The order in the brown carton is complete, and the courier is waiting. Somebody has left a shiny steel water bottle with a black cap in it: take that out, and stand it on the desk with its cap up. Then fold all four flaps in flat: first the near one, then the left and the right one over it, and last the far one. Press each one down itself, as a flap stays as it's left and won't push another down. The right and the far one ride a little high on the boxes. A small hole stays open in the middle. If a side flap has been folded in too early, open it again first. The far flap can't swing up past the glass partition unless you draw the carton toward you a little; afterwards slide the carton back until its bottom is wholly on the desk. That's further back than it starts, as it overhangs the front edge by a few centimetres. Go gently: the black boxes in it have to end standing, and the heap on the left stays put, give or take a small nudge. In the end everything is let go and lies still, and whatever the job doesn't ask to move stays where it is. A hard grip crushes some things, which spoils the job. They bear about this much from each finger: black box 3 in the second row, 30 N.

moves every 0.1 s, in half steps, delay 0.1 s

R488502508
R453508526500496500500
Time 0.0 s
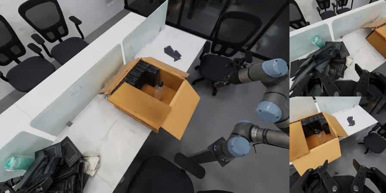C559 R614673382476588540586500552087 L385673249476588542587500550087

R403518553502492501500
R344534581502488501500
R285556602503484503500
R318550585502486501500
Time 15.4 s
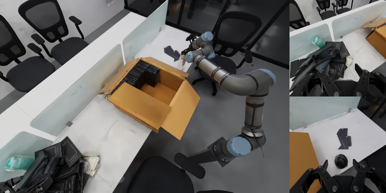C559 R593726507475587543586500550087 L385673249476588542587500550087

hold
R503490497
R504480493
R508472488
R509462484
R510458482
R512458481
R513458482
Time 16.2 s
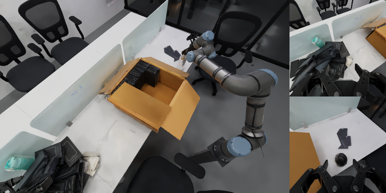C559 R594723506475587542586500550087 L385673249476588542587500550087

R513458482
R513458482
R513458482
R513458482
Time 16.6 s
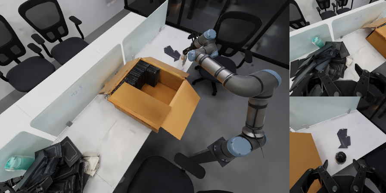C559 R595719504475587542586500550087 L385673249476588542587500550087

R514458481
R510466485
R509476489
R505484494
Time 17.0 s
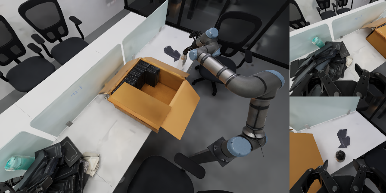C559 R596714502475587542586500550087 L385673249476588542587500550087

R505490497
R504492498
R504492498
R503494500
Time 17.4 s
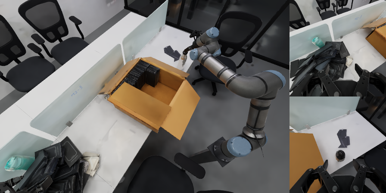C559 R597714501475587542586500550087 L385673249476588542587500550087

R503496500
hold
hold
hold
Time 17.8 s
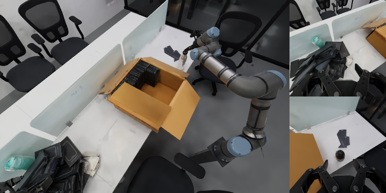C559 R597713501475587543586500550087 L385673249476588542587500550087

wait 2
R477492475499486502500
R434470418494454500500
R393446358490426502500
R385440340489418504500
R408450368492434503500
R440466410495456503500
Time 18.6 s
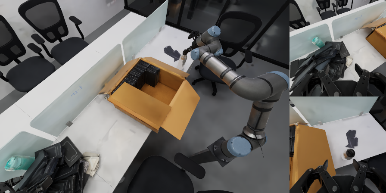C559 R587708488465588533572502569087 L385673249476588542587500550087

R467480450497476503500
R483490474499488502500
R491496486
R494498495
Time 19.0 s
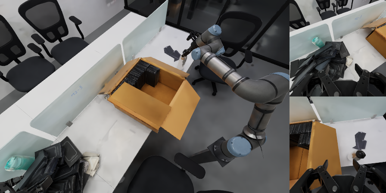C559 R582705480460588526561505579087 L385673249476588542587500550087

hold
hold
R502502504
R503502505
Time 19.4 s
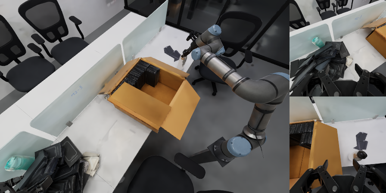C559 R581704479460588525560505580087 L385673249476588542587500550087

R503502505
R502502504
hold
hold
hold
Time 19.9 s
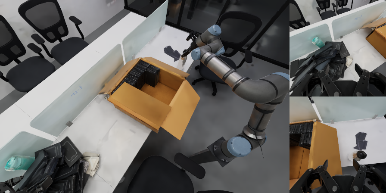C559 R581704479460588526561505579087 L385673249476588542587500550087

hold
R492504493500496500500
R471512475499486502500
R436524446498468506500
R396540409495448509500
R360552369495428514500
R333558332495412517500
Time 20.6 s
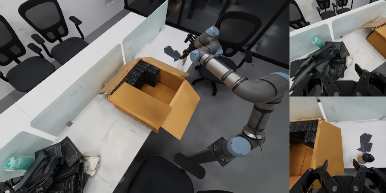C559 R575708474456587520552506585087 L385673249476588542587500550087

R316560298497400524500
R356546334497420521500
R355544314497416527500
R357540297499412531500
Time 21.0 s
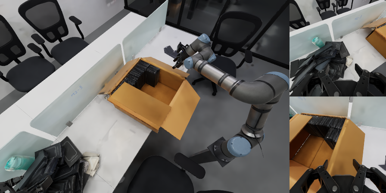C559 R555715454445584500517511598087 L385673249476588542587500550087

R352536269500404540500
R385526313501424533500
R392520304500424537500
R404514306500428540500
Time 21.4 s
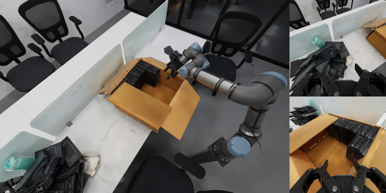C559 R539720430438575478480511597087 L385673249476588542587500550087

R411510302500428543500
R421506311500434543500
R437500335498444538500
R456498374498458530500
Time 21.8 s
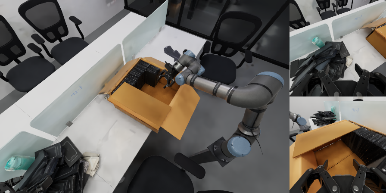C559 R528722408436565459451506587087 L385673249476588542587500550087

R472496417498474520500
R485496450499484513500
R493496472500492506500
R498496485
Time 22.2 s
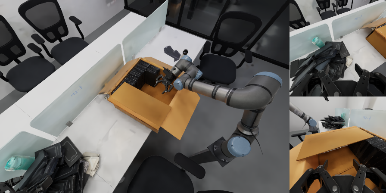C559 R524722396436558450439501580087 L385673249476588542587500550087

R498496490
R498498493
R500498494
hold
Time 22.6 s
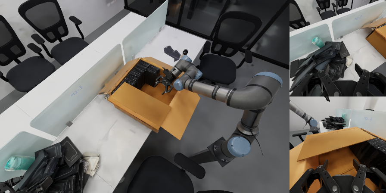C559 R523721395436558450438500579087 L385673249476588542587500550087

hold
hold
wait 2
R493508496500500500460
R485514490500500500460
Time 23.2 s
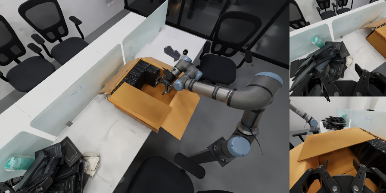C559 R523721394436558450438500579087 L385673249476588542587500550087

R478520483500500500460
R473526479
R472530478498500499460
R470532476498500499460
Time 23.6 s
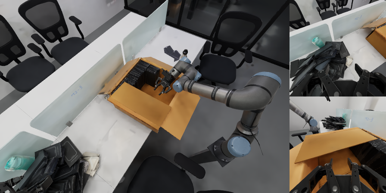C559 R521723393436558450438499579051 L385673249476588542587500550087

R469532475498500499460
R470532476498500499460
R469532475500500500468
R469532475500500500483
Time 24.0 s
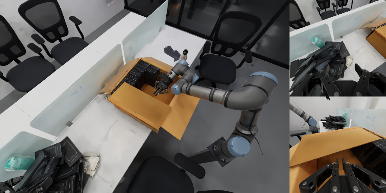C559 R517726390436557449438500579012 L385673249476588542587500550087

R469532475500500500492
R470532476498500499493
R469524475
R466516472
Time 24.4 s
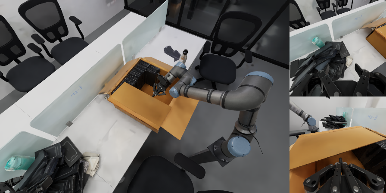C559 R514729387436557449438500578000 L385673249476588542587500550087

R470510476497500500500
R479496482
R486482488
R491470492497500503500
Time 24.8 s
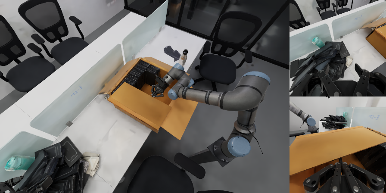C559 R510730384436557449438500578000 L385673249476588542587500550087

R494462495
R495452496
R495450496497502503500
R495450496
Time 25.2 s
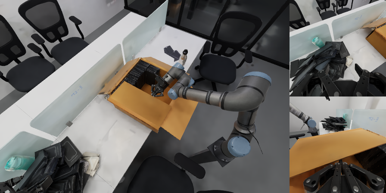C559 R509726383435556449438500578000 L385673249476588542587500550087

R495450496
R494450495497500503500
R495450493
R495450493496500505500
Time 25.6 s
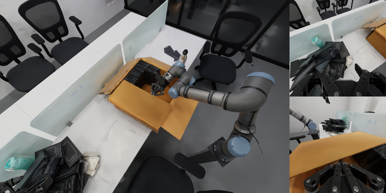C559 R509720383434555448438500579000 L385673249476588542587500550087

R494452492
R492452491496500505500
R491452489496500505500
R489450488496500505500
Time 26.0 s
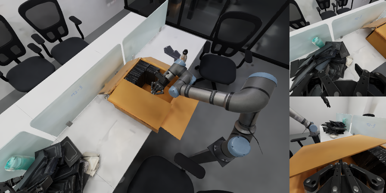C559 R509715382434553448438500579000 L385673249476588542587500550087

R491452486496500505500
R489452485496500505500
R489454485495500506500
R489454482495500506500
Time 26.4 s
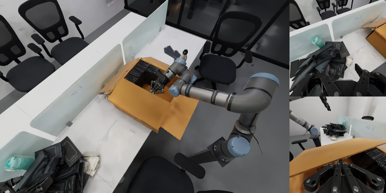C559 R507710380433551447438500579000 L385673249476588542587500550087

R488454484496500507500
R487454481496500507500
R486454480496500507500
R484454478496500507500
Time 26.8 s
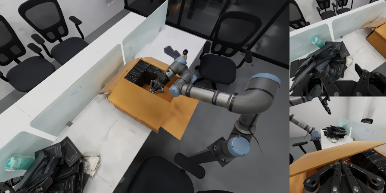C559 R506704378431548446438500579000 L385673249476588542587500550087

R484456478495500506500
R484458478495500506500
R483460477495500506500
R483460474496500505500
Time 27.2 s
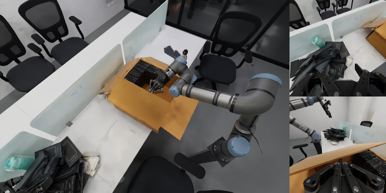C559 R504699375430545445438500579000 L385673249476588542587500550087

R483462474496500505500
R481462473496500505500
R481464470496500505500
R480464469498500506500
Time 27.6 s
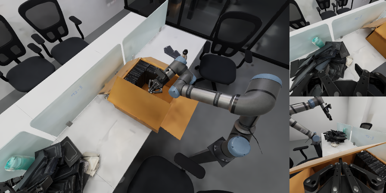C559 R502695372429543444438501579000 L385673249476588542587500550087

R480466469498500506500
R478470467
R478474465
R476478463497500503500
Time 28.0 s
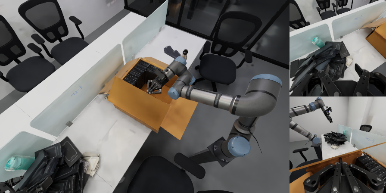C559 R500690368428541444438500579000 L385673249476588542587500550087

R478480465
R476486463
R476490460
R475494459501500498500
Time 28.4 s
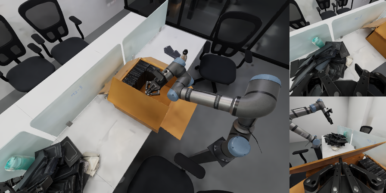C559 R497688364428539443438500579000 L385673249476588542587500550087

R476498460
R476502460501500496500
R476506460502500494500
R473508461502500494500
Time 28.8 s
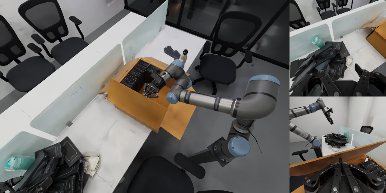C559 R494687359428540443438500579000 L385673249476588542587500550087

R475510462505500494500
R475512462505502494500
R475514462507502492500
R476514460505502491500
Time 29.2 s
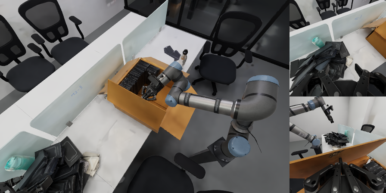C559 R492688355429543444438500578000 L385673249476588542587500550087

R476514460505502491500
R478516462506504490500
R476518463508504488500
R476520463509506487500
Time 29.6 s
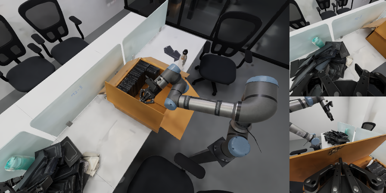C559 R488690349430547446439500579000 L385673249476588542587500550087

R478522465509506487500
R478524465512508484500
R478526465512508481500
R478528465513510479500
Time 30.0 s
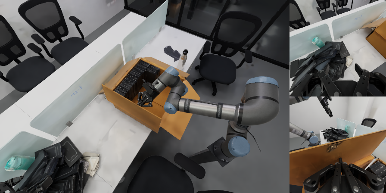C559 R485693345432553450441500581000 L385673249476588542587500550087

R478528467513510479500
R480526469513512479500
R480526469514512478500
R480526469514512478500
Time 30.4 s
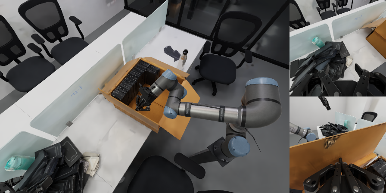C559 R483696341435561456444501583000 L385673249476588542587500550087

R480526469514512478500
R480526469513514479500
R480528469513514479500
R480528469513514479500
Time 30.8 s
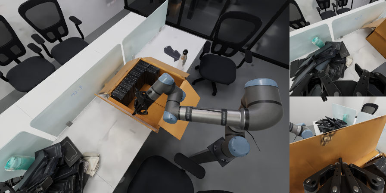C559 R481699338438569462448501585000 L385673249476588542587500550087

R480528469513514479500
R480528469511514478500
R481528470511514478500
R481530470510516480500
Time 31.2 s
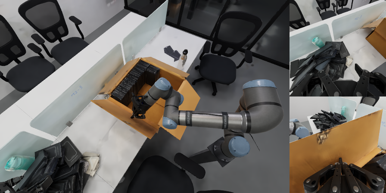C559 R478703333443576470454500589000 L385673249476588542587500550087

R481530470510516480500
R481534473510516480500
R481538473509516478500
R483540474509516478500
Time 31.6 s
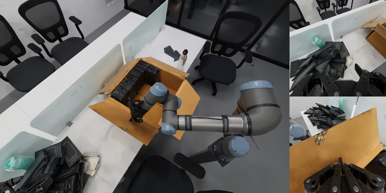C559 R476706330447582476459500591000 L385673249476588542587500550087

R484540476507516480500
R484542478507516480500
R486544480506516481500
R486546482506516481500
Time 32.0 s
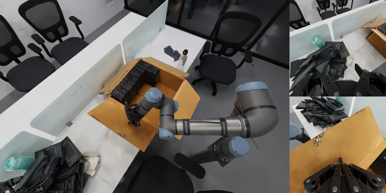C559 R474711327454587483466501594000 L385673249476588542587500550087

R488546484506516481500
R489546485506516481500
R491548486506514481500
R492548488506514481500
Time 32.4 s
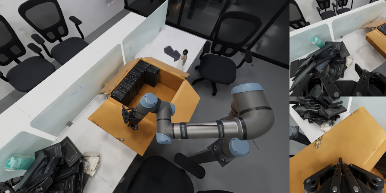C559 R473716325460591488472501596000 L385673249476588542587500550087

R494548489506514481500
R495548490506510478500
R495550493507506477500
R497552495507504474500
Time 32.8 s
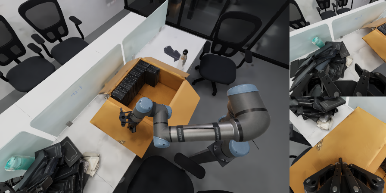C559 R472721323467594492477500597000 L385673249476588542587500550087

R498550496507502474500
R500550500507498474500
R502550501508494473500
R505552504508490470500
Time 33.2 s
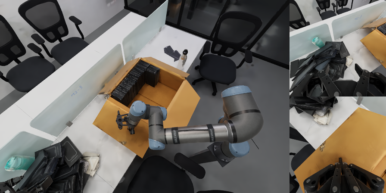C559 R472727323477597495478500598000 L385673249476588542587500550087

R505550504508490470500
R506534505508488470500
R506520505507488471500
R503498505506490478540
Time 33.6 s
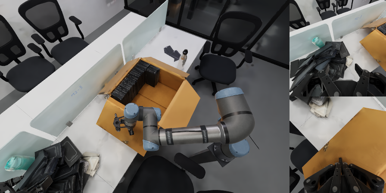C559 R473732323487599497474500597000 L385673249476588542587500550087

R502480504503494484540
R500468503502496491540
R502462501501498496540
R502458501501498498540
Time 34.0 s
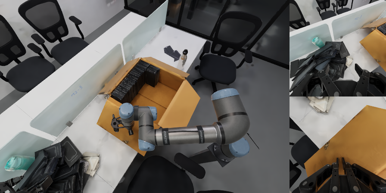C559 R473731324496600499471500596024 L385673249476588542587500550087

R502456501501500498540
R502450501500500500540
R500450500500500500540
R500462500500500500532
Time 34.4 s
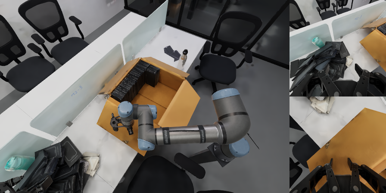C559 R473726324497600499470500596063 L385673249476588542587500550087

R500474500500500500517
R500484500500500500508
R500492500500500500507
R499496502
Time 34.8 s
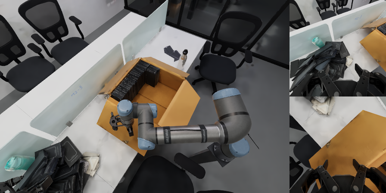C559 R473722324497600499470500596087 L385673249476588542587500550087

hold
hold
hold
hold
